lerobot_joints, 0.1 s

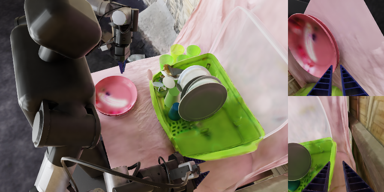R joints 26 -22 -51 -148 -67 57 -89, 327 -415 298, 96 -4 -29, -9 -99 -15, 31. L joints -29 68 -33 -109 95 81 -89, 249 197 74, -28 -38 -88, 55 69 -47, 19. Camera 88 -497 1026, 19 47 -86, 93 -38 0
{"right_j1.pos": 25.8, "right_j2.pos": -21.7, "right_j3.pos": -51.5, "right_j4.pos": -148.3, "right_j5.pos": -66.5, "right_j6.pos": 57.2, "right_j7.pos": -89.3, "right_grip.pos": 30, "left_j1.pos": -29.1, "left_j2.pos": 67.8, "left_j3.pos": -32.6, "left_j4.pos": -109.4, "left_j5.pos": 94.7, "left_j6.pos": 80.7, "left_j7.pos": -88.9, "left_grip.pos": 19}

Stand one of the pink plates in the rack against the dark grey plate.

{"right_j1.pos": 25.8, "right_j2.pos": -21.7, "right_j3.pos": -51.5, "right_j4.pos": -148.3, "right_j5.pos": -66.5, "right_j6.pos": 57.2, "right_j7.pos": -89.3, "right_grip.pos": 30, "left_j1.pos": -28.7, "left_j2.pos": 66.1, "left_j3.pos": -34.0, "left_j4.pos": -108.9, "left_j5.pos": 92.7, "left_j6.pos": 79.5, "left_j7.pos": -89.1, "left_grip.pos": 19}
